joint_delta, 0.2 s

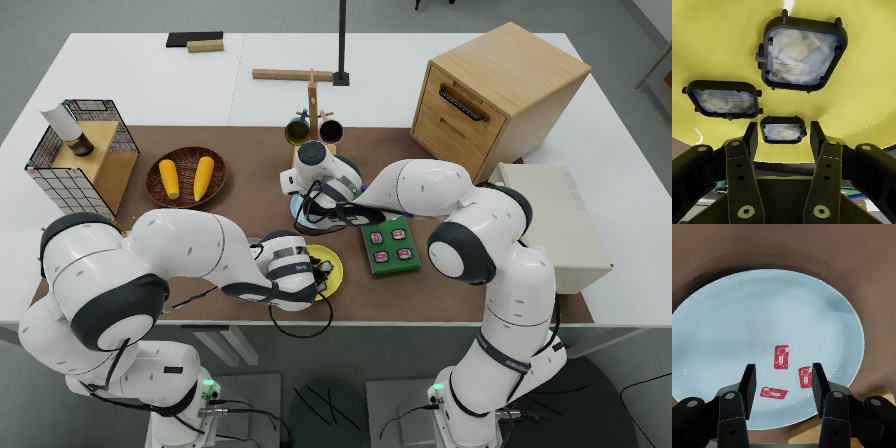R joints 23 26 16 -105 -27 142 -90, 549 45 56, 27 2 -96, 50 85 16, 47. L joints -4 3 -51 -142 -151 176 -25, 330 12 19, 35 -54 -77, 83 56 -1, 48. Camera -156 -12 1037, 53 -2 -85, -1 -100 2

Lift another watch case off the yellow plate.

R503508496507498506498499 L496494503496499499500501
